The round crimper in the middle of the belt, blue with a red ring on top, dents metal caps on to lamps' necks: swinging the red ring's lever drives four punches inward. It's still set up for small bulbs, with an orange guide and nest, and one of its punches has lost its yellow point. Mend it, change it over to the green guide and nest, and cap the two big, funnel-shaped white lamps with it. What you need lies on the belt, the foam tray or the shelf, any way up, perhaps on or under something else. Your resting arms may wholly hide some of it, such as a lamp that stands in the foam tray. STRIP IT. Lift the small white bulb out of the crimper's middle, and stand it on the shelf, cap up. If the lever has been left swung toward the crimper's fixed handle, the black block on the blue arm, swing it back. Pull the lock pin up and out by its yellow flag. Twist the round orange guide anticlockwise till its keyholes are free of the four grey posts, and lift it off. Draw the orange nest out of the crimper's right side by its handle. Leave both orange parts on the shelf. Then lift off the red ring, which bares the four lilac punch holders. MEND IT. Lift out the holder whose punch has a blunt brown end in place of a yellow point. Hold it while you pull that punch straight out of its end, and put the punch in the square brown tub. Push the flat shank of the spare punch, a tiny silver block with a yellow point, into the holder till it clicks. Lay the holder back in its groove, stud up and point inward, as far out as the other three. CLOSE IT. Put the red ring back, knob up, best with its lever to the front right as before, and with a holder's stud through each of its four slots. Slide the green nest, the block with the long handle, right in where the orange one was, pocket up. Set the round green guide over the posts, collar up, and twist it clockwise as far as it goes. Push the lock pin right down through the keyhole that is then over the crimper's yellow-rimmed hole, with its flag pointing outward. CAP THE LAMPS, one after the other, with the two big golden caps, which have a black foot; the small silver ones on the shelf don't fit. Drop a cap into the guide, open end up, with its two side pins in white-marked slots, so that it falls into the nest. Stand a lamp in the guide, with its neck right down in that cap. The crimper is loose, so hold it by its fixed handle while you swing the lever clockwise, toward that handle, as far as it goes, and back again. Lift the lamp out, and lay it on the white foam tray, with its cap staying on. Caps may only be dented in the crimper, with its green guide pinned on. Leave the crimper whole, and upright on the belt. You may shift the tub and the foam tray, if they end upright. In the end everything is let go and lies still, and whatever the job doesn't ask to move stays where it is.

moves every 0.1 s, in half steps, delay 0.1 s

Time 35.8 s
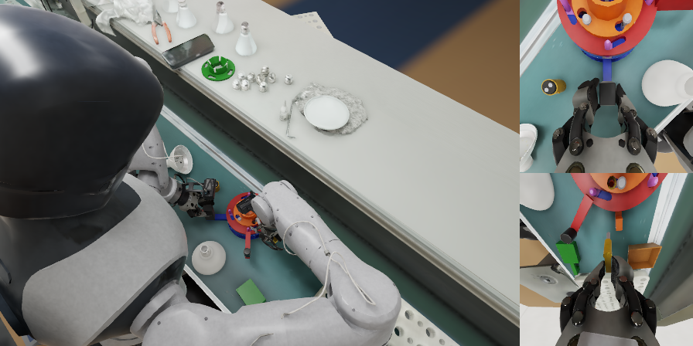C559 R512734325500600500579500561010e543639260 L457754359561579498497500400026e416632398

R575508387501520502491
R575508387500520500491e478516353
R574508386500522500491e465520357
R571510385501522502491
R572510384500522500491
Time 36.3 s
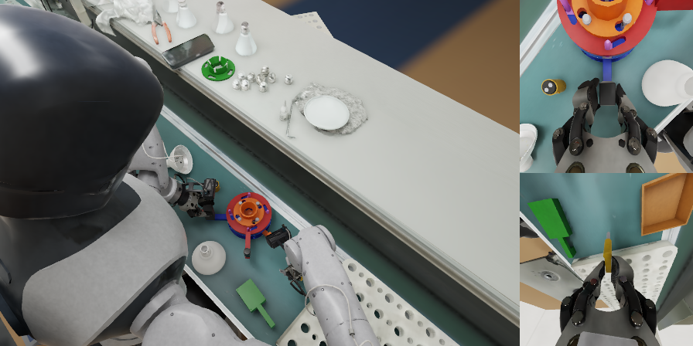C559 R531736297500600500587500549010e539641227 L457754359561579498497500400026e416632398

R574508386500524500491
R562508406500520500491
R553510424502516499491
R532512454502510499491
R518514475500508500491
